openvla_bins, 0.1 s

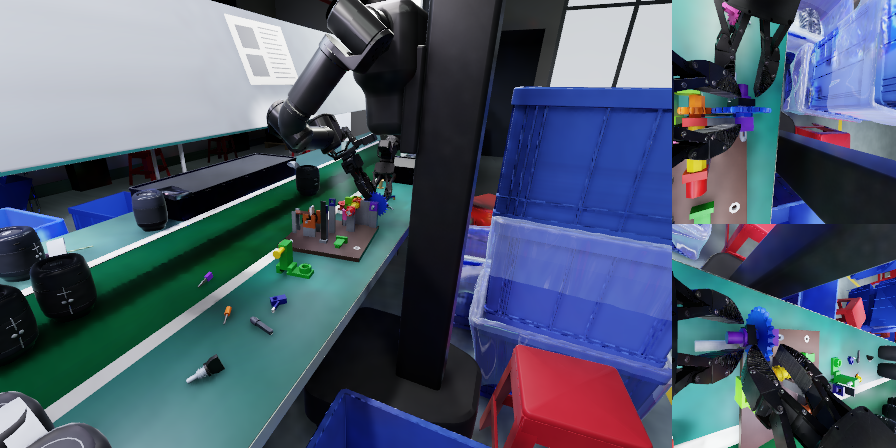R 167 -97 1349, -25 91 -34, -94 -15 30, 36. L 128 -117 1308, 50 85 17, -34 37 -86, 39. Camera 533, 0 -92 -38

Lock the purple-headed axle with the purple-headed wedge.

128 127 128 128 128 128 89 128 128 128 128 128 128 97
